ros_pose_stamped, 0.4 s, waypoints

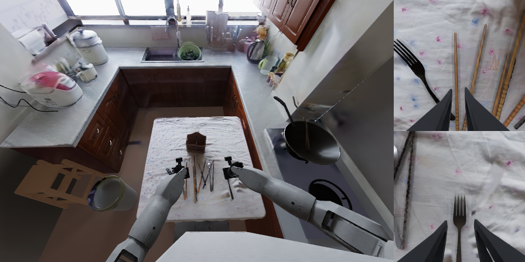R 433 -164 49, 17 3 -98, 15 -99 0, 40. L 427 154 48, 22 4 -97, 19 -98 1, 19. Base. Head 0 55. Camera 161 58 963, 57 -1 -82, 0 -100 1
right_pose: {position: {x: 0.4329, y: -0.1640, z: 0.0492}, orientation: {x: -0.993, y: -0.077, z: -0.087, w: 0.006}}
right_gripper: {position: 0.0397}
left_pose: {position: {x: 0.4274, y: 0.1544, z: 0.0479}, orientation: {x: -0.989, y: -0.094, z: -0.113, w: 0.008}}
left_gripper: {position: 0.0192}
base: {forward: 0.0000, left: 0.0000, turn_left: 0.000}
head: {pan: 0.000, tilt: 0.959}

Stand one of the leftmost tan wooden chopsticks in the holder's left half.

right_gripper: {position: 0.0392}
left_pose: {position: {x: 0.4315, y: 0.1621, z: 0.0373}, orientation: {x: -0.989, y: -0.102, z: -0.110, w: 0.012}}
left_gripper: {position: 0.0194}
base: {forward: -0.0002, left: -0.0003, turn_left: 0.000}
